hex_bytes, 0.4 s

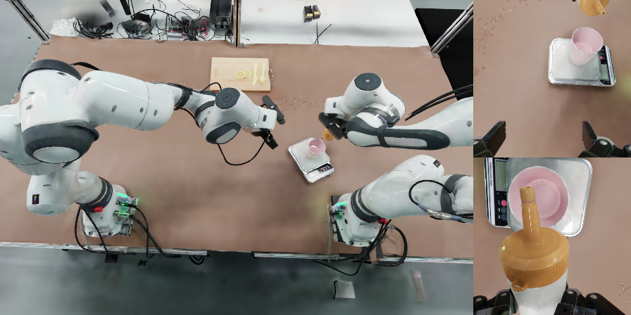R 445 863 518, 16 98 11, -55 0 84, 43. L 145 821 462, 47 87 16, 46 -9 -88, 85. Camera 1026, 1 91 41, 100 -2 0

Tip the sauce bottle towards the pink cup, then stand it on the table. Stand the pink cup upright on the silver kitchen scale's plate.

8018017FC7FE7F9801F678018017FB800800800017
